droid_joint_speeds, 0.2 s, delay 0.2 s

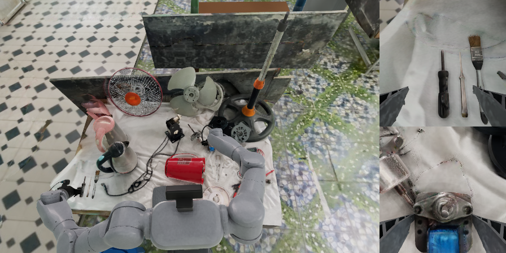R joints -31 -66 -2 -51 108 37 -29, 544 -169 39, 30 2 -95, 7 -100 0, 65. L joints 109 -36 -115 -51 -17 20 -46, 272 664 85, 52 5 -85, 0 -100 -7, 78. Camera -96 -20 1329, 52 -1 -85, -4 -100 -2

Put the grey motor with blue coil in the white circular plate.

[0.06, 0.10, 0.05, -0.20, 0.09, 0.06, -0.15, 0.69, 0.00, 0.00, 0.00, 0.00, 0.00, 0.00, 0.00, 0.00]
